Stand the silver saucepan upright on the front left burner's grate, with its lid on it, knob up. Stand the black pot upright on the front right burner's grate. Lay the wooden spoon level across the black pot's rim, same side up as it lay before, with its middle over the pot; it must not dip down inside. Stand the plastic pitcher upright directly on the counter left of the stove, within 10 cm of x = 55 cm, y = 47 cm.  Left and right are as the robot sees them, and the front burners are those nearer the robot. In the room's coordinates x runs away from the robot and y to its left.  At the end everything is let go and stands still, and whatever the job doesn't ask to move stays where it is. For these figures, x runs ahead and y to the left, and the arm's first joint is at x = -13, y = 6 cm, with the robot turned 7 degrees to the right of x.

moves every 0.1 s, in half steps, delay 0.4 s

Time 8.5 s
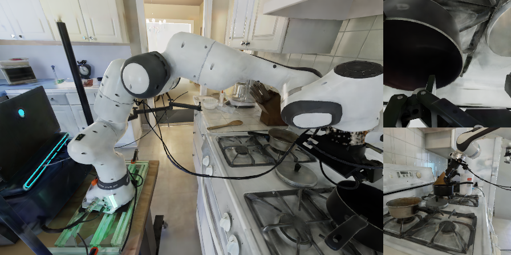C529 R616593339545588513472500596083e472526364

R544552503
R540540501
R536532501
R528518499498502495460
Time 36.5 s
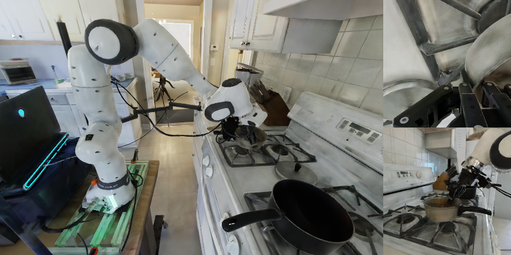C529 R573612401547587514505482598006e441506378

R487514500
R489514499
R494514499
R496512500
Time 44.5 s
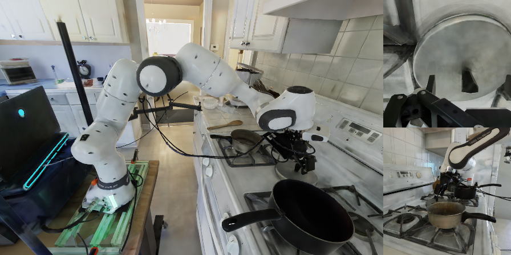C529 R609620373531595503487501599083e473527375

R519502503503498495460
R519502503503498495460
R516504504503498495460
R513504505503498495460
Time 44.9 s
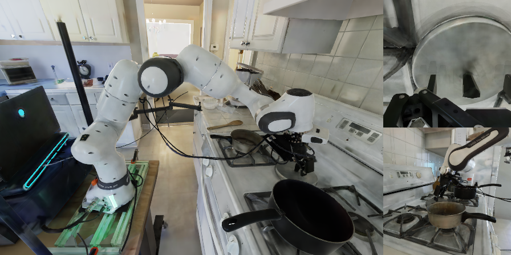C529 R609621373531595503487501599076e474527375

R507502504502498496460
R504500502503498499466
R500498500503498499476
R500498500502498501479
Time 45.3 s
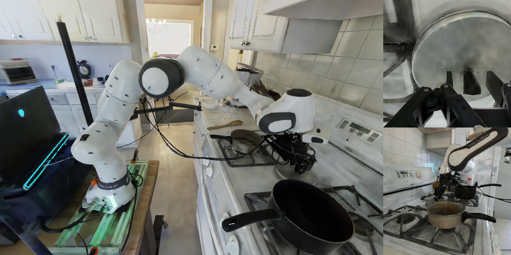C529 R610622373533594503487501599038e475528375

R497498501502498501479
R497498501500500500479
hold
hold
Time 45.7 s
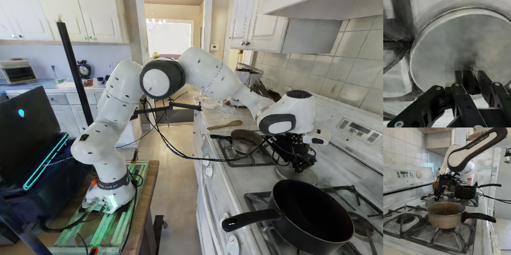C529 R611622373534594504487500599021e475528375

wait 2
R497462501
R497426501
R490386506
R480358512
R453362534
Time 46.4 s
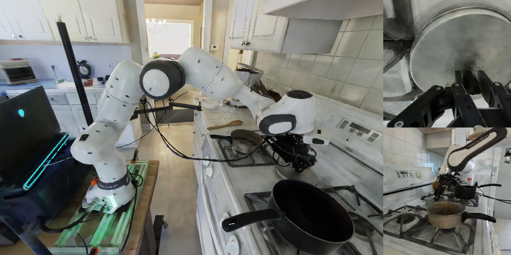C529 R611622373534594505486500599021e475528374

R430380556
R415424571497504505490
R404464571495504506490
R400490565495504506490
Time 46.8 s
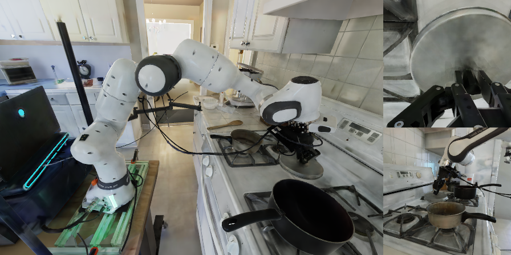C529 R612608374535593506485499599021e472525375

R400502558493506505490
R403504555495506502490
R406502554494506499490
R407500557494506499490
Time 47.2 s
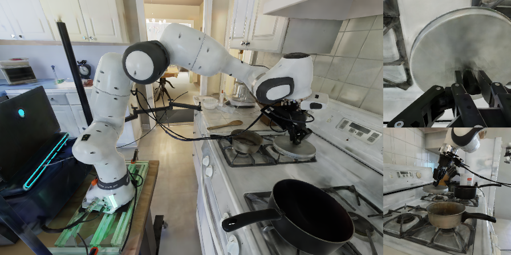C529 R605594386535593508484498599021e463518377

R407498557494506499490
R408498555495506497490
R411498553495506497490
R417498547495506497490
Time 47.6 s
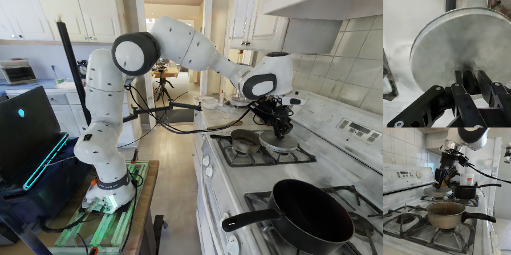C529 R594595397533594508484498599021e456513379

R426498538495506497490
R437498530496506495490
R450498517496506495490
R458498512496504495490
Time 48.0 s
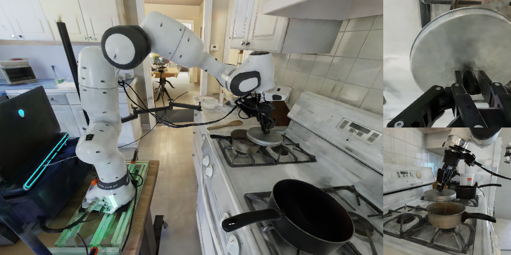C529 R584595408532594507484498599021e448509380

R464498508495504497490
R468498506495504497490
R470496505495506497490
R473496504496506495490
